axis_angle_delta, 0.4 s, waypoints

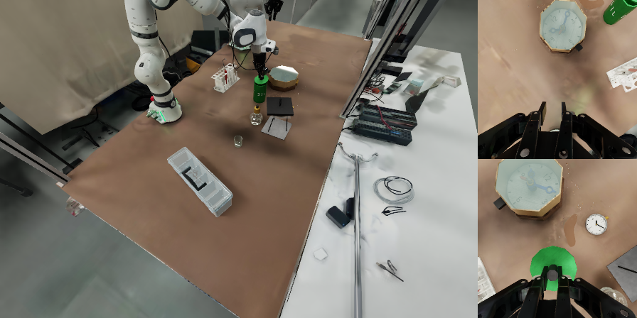R 431 -99 172, 9 15 -99, 85 -53 0, 21. L 306 315 339, 0 0 -100, -55 -83 0, 30. Camera 852 -1125 857, -29 49 -82, 88 48 -2

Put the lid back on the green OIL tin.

right position: -0.2 -0.4 -0.9; rotation: -0.58 -0.34 -0.74 0.3; gripper: 0.0
left gripper: 3.0
